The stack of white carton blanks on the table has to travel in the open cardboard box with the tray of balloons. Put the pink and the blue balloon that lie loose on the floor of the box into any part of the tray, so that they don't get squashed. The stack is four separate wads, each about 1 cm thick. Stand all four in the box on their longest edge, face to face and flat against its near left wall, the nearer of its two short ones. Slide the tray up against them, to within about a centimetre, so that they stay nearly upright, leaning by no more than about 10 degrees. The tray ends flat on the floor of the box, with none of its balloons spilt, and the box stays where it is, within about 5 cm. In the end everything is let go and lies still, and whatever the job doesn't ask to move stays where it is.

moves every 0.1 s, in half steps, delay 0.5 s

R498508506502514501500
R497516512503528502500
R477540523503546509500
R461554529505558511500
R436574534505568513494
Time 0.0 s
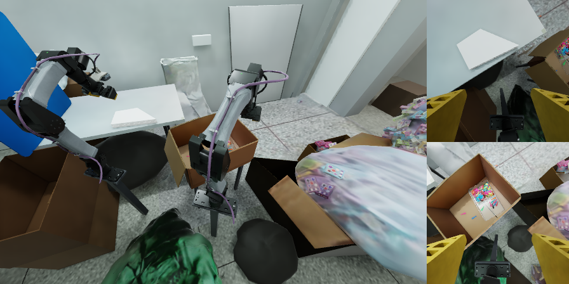C548 R531604382511587549597501476093 L357607427509589544597501477093

R426584537507574514494
R419594542506578516489
R416598545505578518492
R416606549501578520489
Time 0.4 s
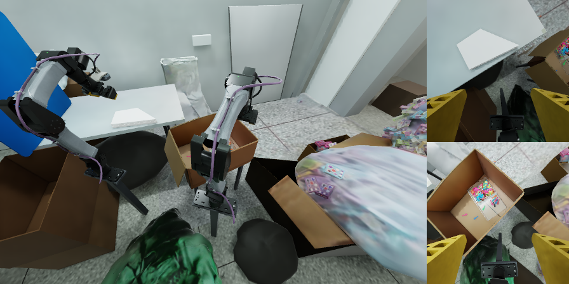C548 R527611384511589544594505467093 L357607427509589544597501477093

R411616549498578521492
R410618548497576519489
R405618547497574519493
R407618548496568517489
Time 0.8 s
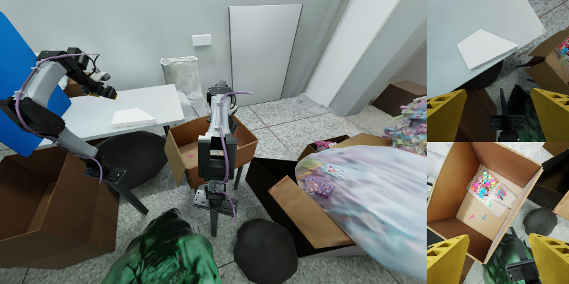C548 R510628389513592536582510444082 L357607427509589544597501477093

R410620548496564517492
R422626544500550514489
R431628545504540515492
R451636537508526510492
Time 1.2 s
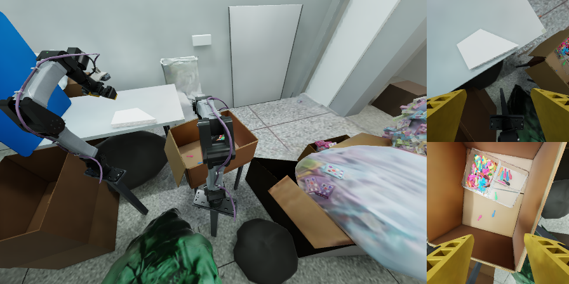C548 R492648395513596524560512421068 L357607427509589544597501477093

R467650524506514506500
R485656504501508503500
R493650500499504502500
R496624495499502502500
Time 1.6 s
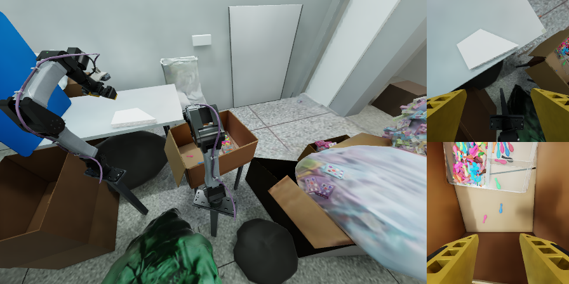C548 R479669402512598517538511408055 L357607427509589544597501477093

R498604492498502499500
R500570486497502498500
R503550481492502497500
R503528481492502497500
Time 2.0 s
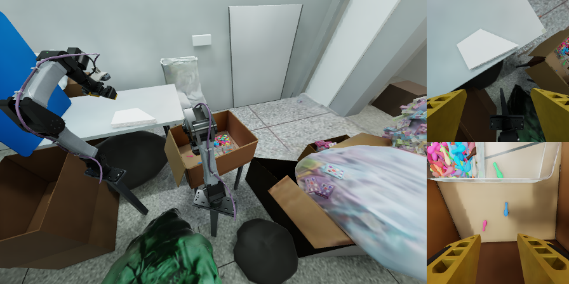C548 R475693404511598515531511405049 L357607427509589544597501477093

R503520481492500497500
R503516481492500497500
R505514479492500497500
R504516476491500496500
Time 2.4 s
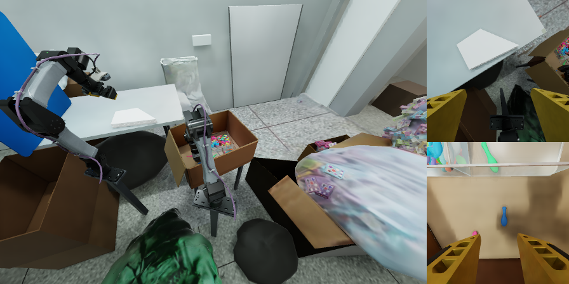C548 R475708403511598515530511405049 L357607427509589544597501477093

R505516475491500496500
R505514475491500496500
R505510479492502497500
R502504487495502497500
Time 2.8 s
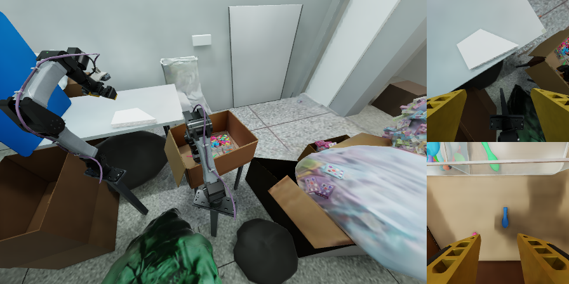C548 R475709403511598515530512405049 L357607427509589544597501477093

R504502491
R504500491
R504500493
R503500495
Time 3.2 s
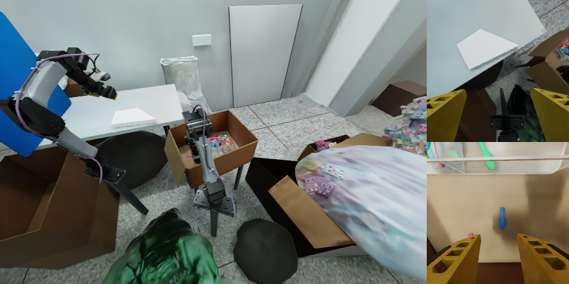C548 R475711402512598514530510405049 L357607427509589544597501477093

R504498498
hold
hold
R499498504
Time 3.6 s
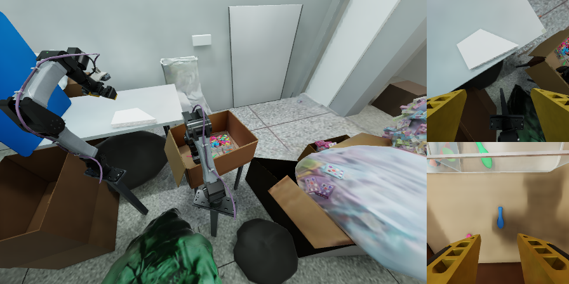C548 R475711401512598513530509405049 L357607427509589544597501477093

R499498504
R499498504
R499498504
R499498504
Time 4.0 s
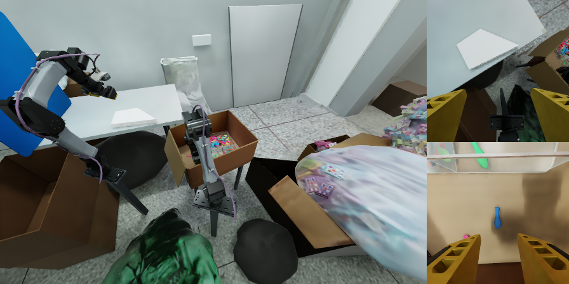C548 R475711400513599511530507405049 L357607427509589544597501477093

R499498504
R499498504
R501498506
R501498506
R500508507500500500500
R499518509498500499500
R498534511495500497500
R496540509492500497500
R497540508492500497500
R499526502
R501520498
R501518498497500498500
R500520500497500498500
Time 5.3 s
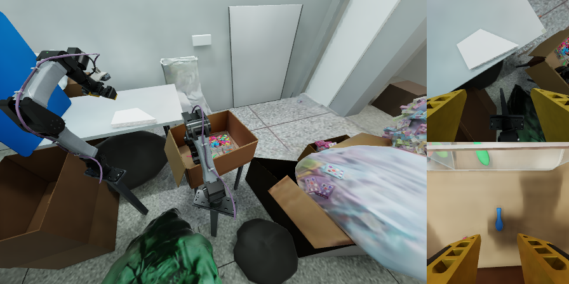C548 R475715401513599509530505405049 L357607427509589544597501477093

R499520502497500498500
R500516500
R501516498497502498500
R501516498
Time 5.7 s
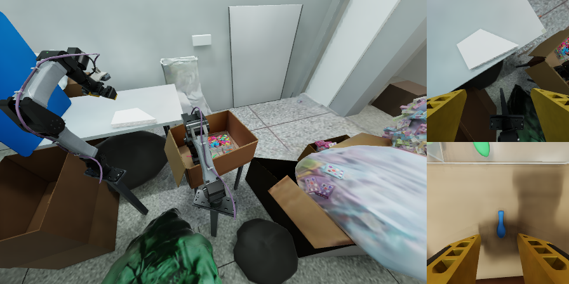C548 R474719402514599507530502405049 L357607427509589544597501477093

R501514498
R501514498
R502514497
R502514497
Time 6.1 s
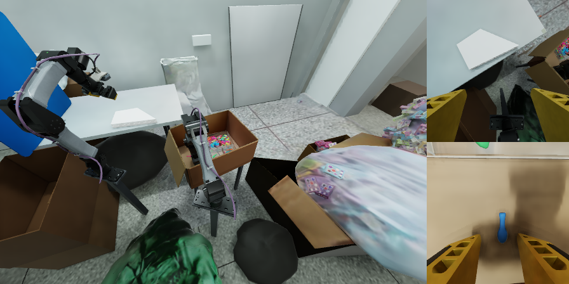C548 R474722402515599506530501405049 L357607427509589544597501477093

R501514498
R501514498
R501514498
R501514498
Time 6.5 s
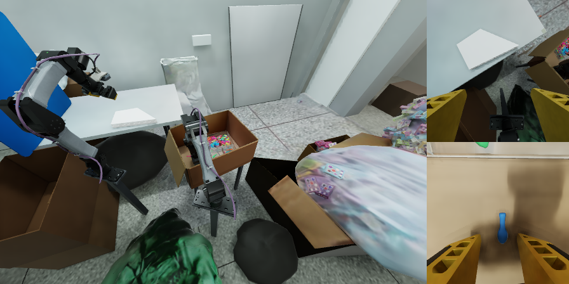C548 R474722402516599505529500404049 L357607427509589544597501477093

R501514498497500501460
R501514498497500501460
R504514491497500501481
R505514489
R505514489
R505514489
R507502483494500498500
R511490476492500497500
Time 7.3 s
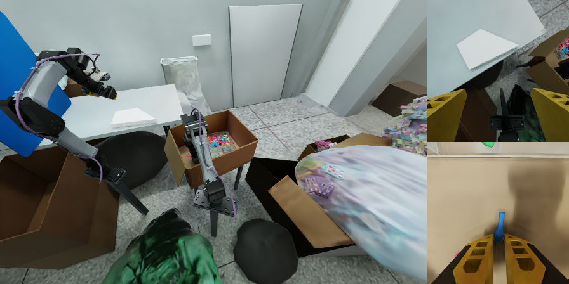C548 R474722403516599505529500404012 L357607427509589544597501477093

R514456473489498498500
R519422469488498497500
R531386472488494499500
R536352493495492504500
R560358514502490511500
R591380516502488516500
R622430505498490518500
R633464500497490519500
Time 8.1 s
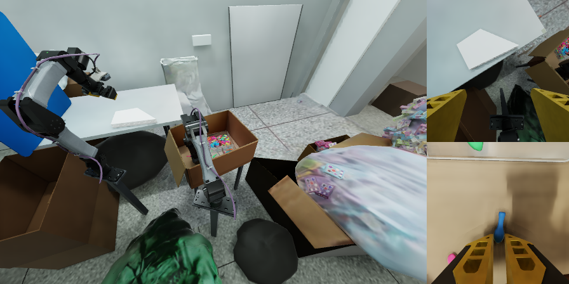C548 R475720400518598501530495405012 L357607427509589544597501477093

R613496501500492517500
R588512513509492516500
R548536523514492512500
R521560526513492509500
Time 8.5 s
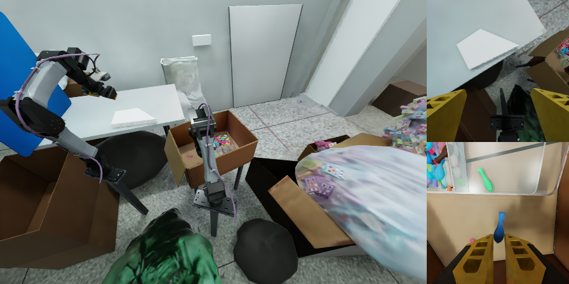C548 R486703404515599504530499405012 L357607427509589544597501477093

R503570514509494508500
R497564508506496509500
R495538511507496507500
R495520514507498507500
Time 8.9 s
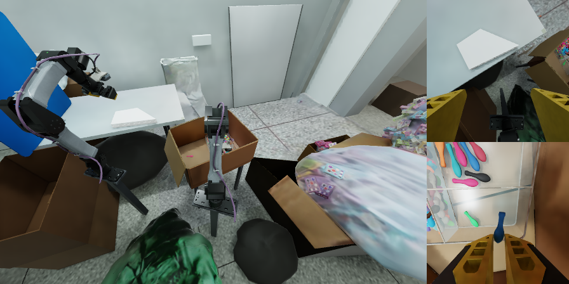C548 R507704402510599499526496404012 L357607427509589544597501477093

R496504517509498508500
R497496519510498507500
R497492519510498507500
R496492517508498506500
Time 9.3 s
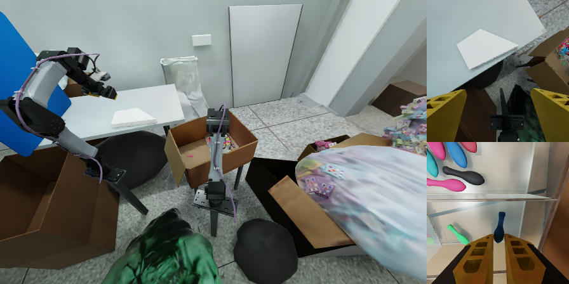C548 R509716400509600497529494404012 L357607427509589544597501477093

R497492515507498507500
R497492515507498507500
R498492513507498504500
R499492512505500503500
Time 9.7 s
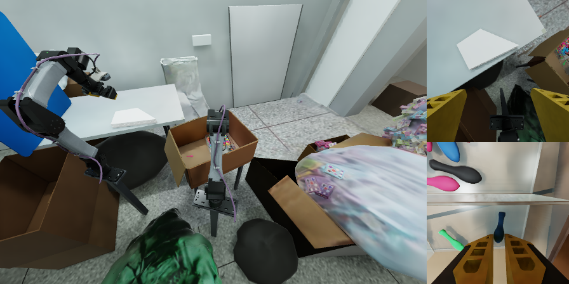C548 R509719400508600497529495404012 L357607427509589544597501477093

R497492508
R499492504
R499492504
R502492504
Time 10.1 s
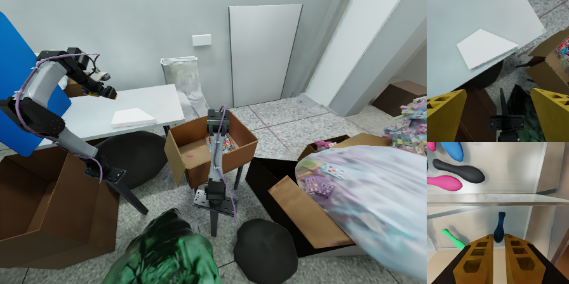C548 R508719401507600498529496404012 L357607427509589544597501477093

R502492504
R501492503
R499492504
R499492504
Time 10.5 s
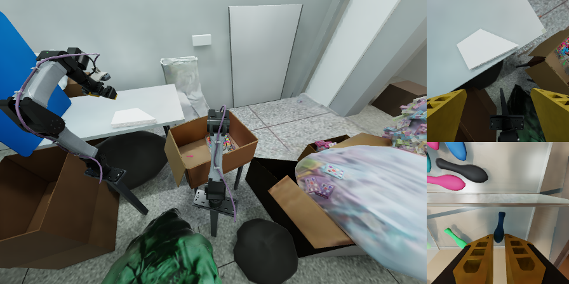C548 R508719402506600499530498405012 L357607427509589544597501477093

R501492506
R501496503
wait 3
R501500498500500500517
R500500500500500500517
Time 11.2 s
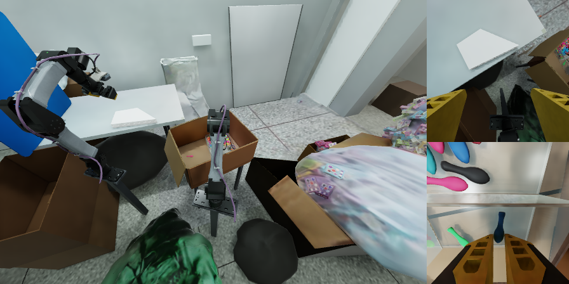C548 R508718402506600500529498404012 L357607427509589544597501477093

R500500500500500500510
hold
hold
hold
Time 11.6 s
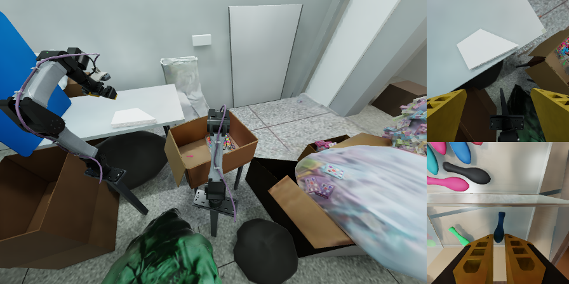C548 R508718402506600500529499404015 L357607427509589544597501477093

R500488493497500501500
R500478486493500500500
R499448480490500500500
R499426473487502501500
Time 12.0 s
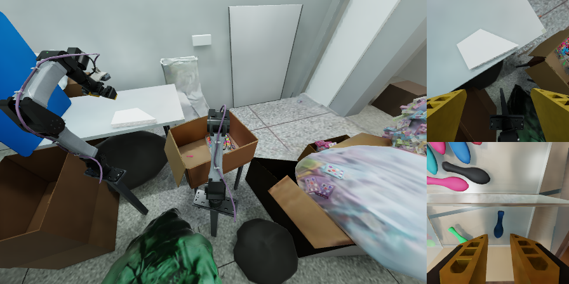C548 R508718402506600500529499404028 L357607427509589544597501477093

R488408475489508502500
R476402482489512502500
R442422492492520504500
R415440508493526507500
R373466520496530509505
R352484525497536512505
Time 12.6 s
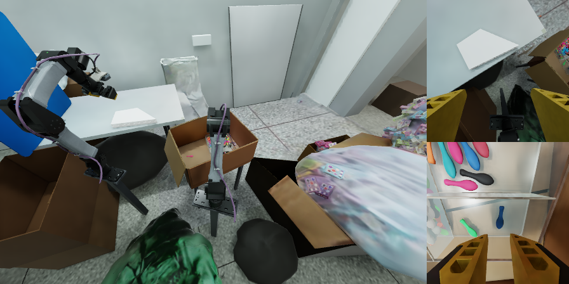C548 R508710403506600502529500404028 L357607427509589544597501477093

R344498527497538512508
R343516524492538512506
R360538518489534509509
R377552513488528507506
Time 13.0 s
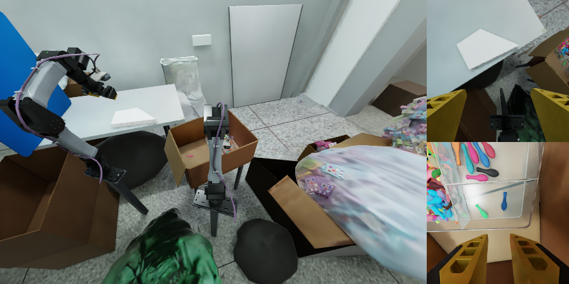C548 R501697405504600503522502403029 L357607427509589544597501477093

R412568505489520505508
R438580502491514503506
R470590494490510500500
R482592498493506500500
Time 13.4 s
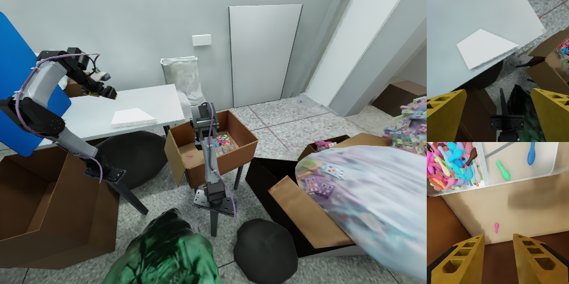C548 R475692415498599510511510401038 L357607427509589544597501477093

R488576497494504501500
R489562495494502501500
R489546495
R490540493
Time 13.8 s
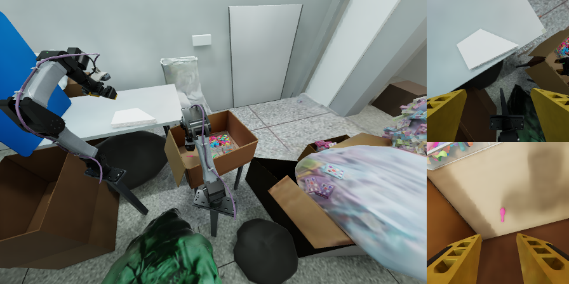C548 R461699417496600508503509400047 L357607427509589544597501477093

R491538492494500498500
R492538490494500498500
R492536490494500498500
R491536492494500498500
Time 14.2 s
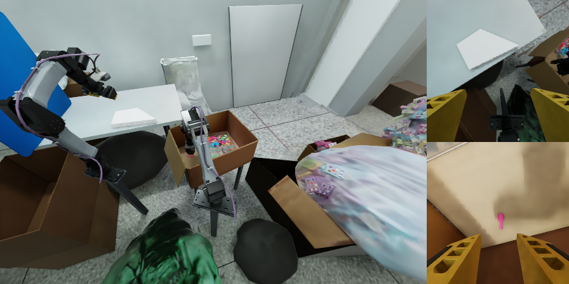C548 R461706417497600507502507400048 L357607427509589544597501477093

R491530492
R492516497
R495502504
R496496507
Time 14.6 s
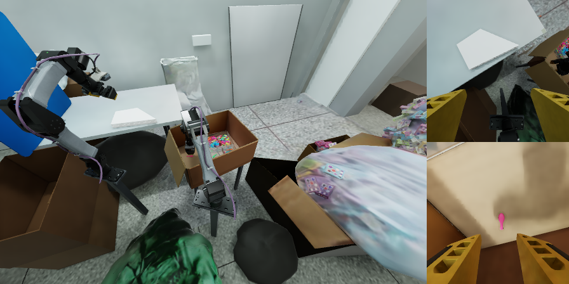C548 R461707417496600507502507400048 L357607427509589544597501477093

R499498504
hold
hold
hold
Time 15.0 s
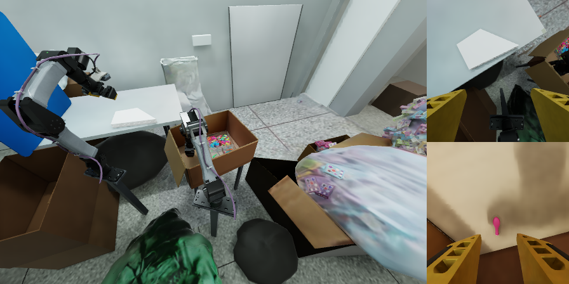C548 R460712415498600504502504400048 L357607427509589544597501477093

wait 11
R499512497497500501500
R497522498496500499500
R496536499494498498500
R493540503494498498500
R494534506495498497500
R494520506
R496514502
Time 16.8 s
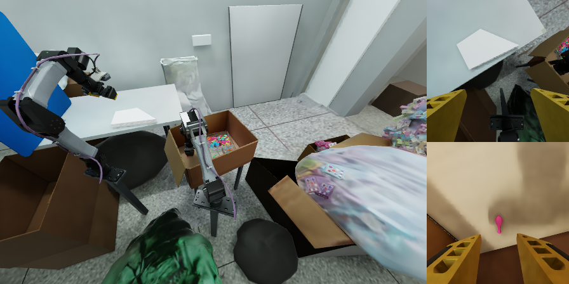C548 R459712416497600504502505400048 L357607427509589544597501477093

R496512499497498498500
R497516498
R497518498
R498514496495498497500
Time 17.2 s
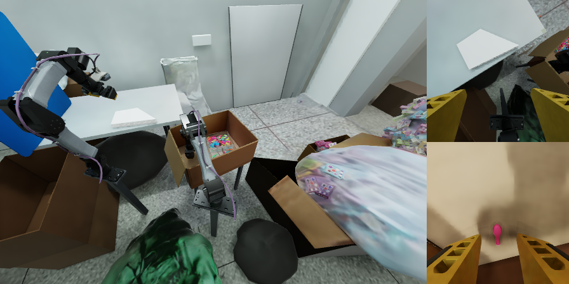C548 R459719416498600501502501400048 L357607427509589544597501477093

R496512499
R497516498
R500516490495496497500
R500516490495496497500
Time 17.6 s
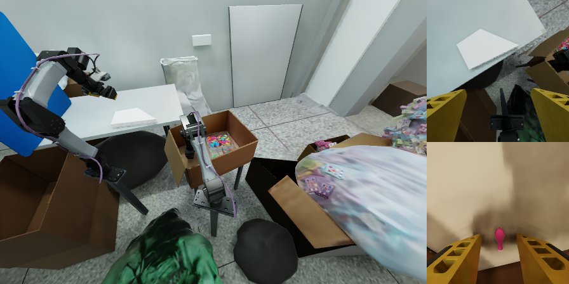C548 R459722416498600500502500400048 L357607427509589544597501477093

R500516490
R500516490
R500516490
R500516490
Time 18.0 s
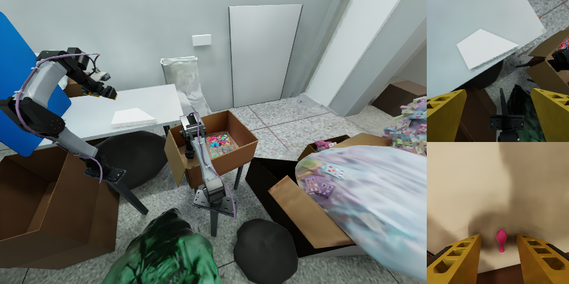C548 R459722417499600500502500400048 L357607427509589544597501477093

R500516490
R500516490
R500516490497498498461
R500516490497498498461
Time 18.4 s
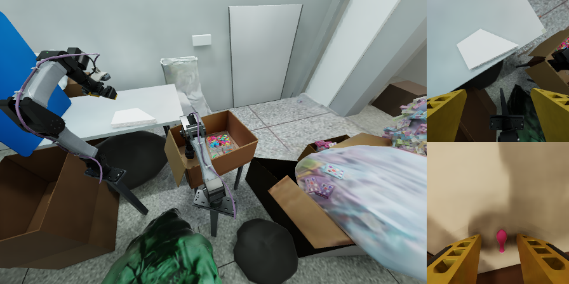C548 R459722417499600499502500400048 L357607427509589544597501477093

R502516487497498498481
R501512484495496497500
R501512484495496497500
R503512485495498497500
R505500479492498497500
R508486474491496496500
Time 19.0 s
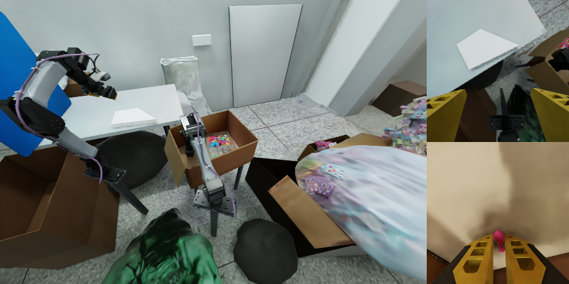C548 R458722418499600500502500400012 L357607427509589544597501477093

R512452472489496495500
R517416468487494494500
R533378472490492493500
R545346487498490496500
R577354497506486499500
R615382498508484496500
R655428485503482492500
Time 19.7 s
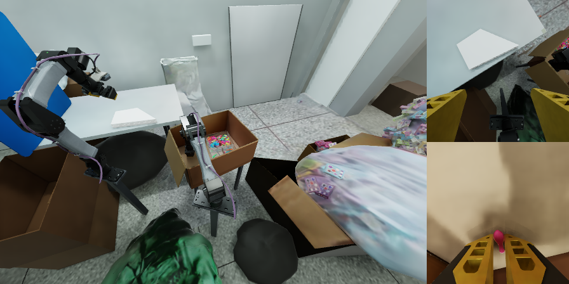C548 R459722417499600499502499400012 L357607427509589544597501477093

R673460480501480488500
R675476481503480485500
R670476495509480487500
R643488510516484487500
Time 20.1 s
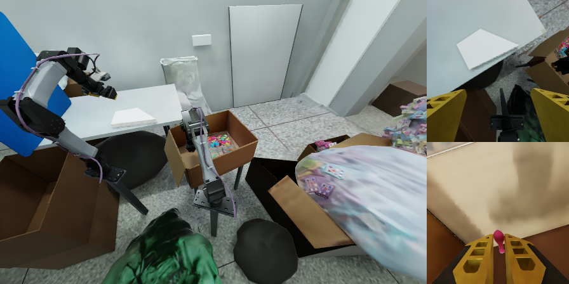C548 R464704416499600500506500400012 L357607427509589544597501477093

R622502520519488486500
R582530522518490488500
R553552519515492488500
R528568509508494491500
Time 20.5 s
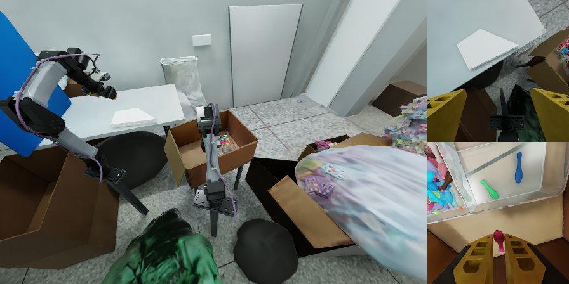C548 R491702411500600494509494401012 L357607427509589544597501477093

R519578493501496491500
R515558488498496492500
R514536493498496492500
R514514500501496491500
